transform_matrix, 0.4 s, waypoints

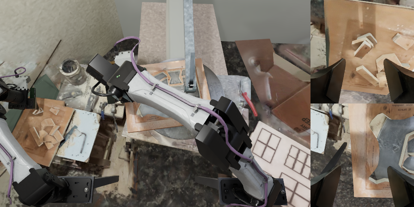R 309 92 429, 41 6 -91, 13 -99 0, 83. L 358 638 123, 20 0 -98, 0 -100 0, 68. Camera 62 -6 1102, 31 1 -95, 1 -100 -1
right matrix: 0.904 0.134 0.406 0.309 0.122 -0.991 0.057 0.092 0.410 -0.002 -0.912 0.429; gripper: 0.083
left matrix: 0.979 -0.002 0.203 0.358 -0.002 -1.000 -0.003 0.638 0.203 0.003 -0.979 0.123; gripper: 0.068

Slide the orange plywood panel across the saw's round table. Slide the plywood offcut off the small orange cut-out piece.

right matrix: 0.902 0.136 0.409 0.310 0.122 -0.991 0.061 0.090 0.414 -0.005 -0.910 0.393
left matrix: 0.981 -0.002 0.192 0.361 0.001 -1.000 -0.015 0.641 0.192 0.015 -0.981 0.088
